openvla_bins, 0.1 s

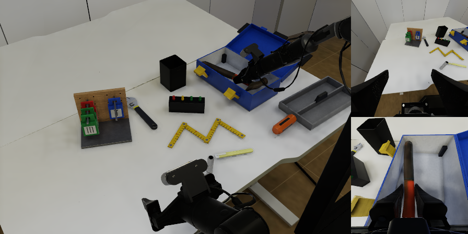R 233 -142 1246, -60 26 75, 62 -43 65, 24. L -11 151 680, -49 -9 86, 84 -32 45, 100. Camera 803, 0 -73 -68

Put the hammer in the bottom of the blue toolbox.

128 128 128 128 128 128 0 128 128 128 128 128 128 255
